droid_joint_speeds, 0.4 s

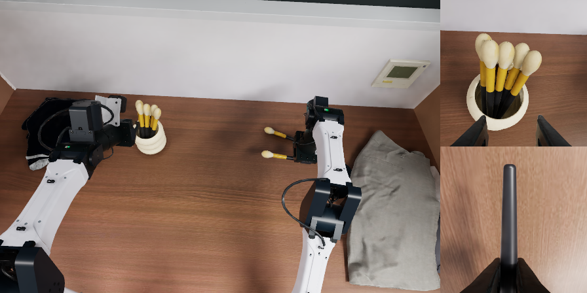R joints -7 144 135 -80 -2 86, 487 -302 64, 1 4 -100, -100 5 -1, 11. L joints 0 98 78 -21 13 -3, 488 216 217, 74 -22 -63, -13 -97 20, 36. Camera 65 -45 903, 47 0 -88, 5 -100 2

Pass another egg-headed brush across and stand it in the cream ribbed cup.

[0.17, -0.11, 0.03, -0.15, -0.28, 0.10, 1.00, -0.22, -0.25, -0.53, 0.55, 0.01, -0.49, 0.43]
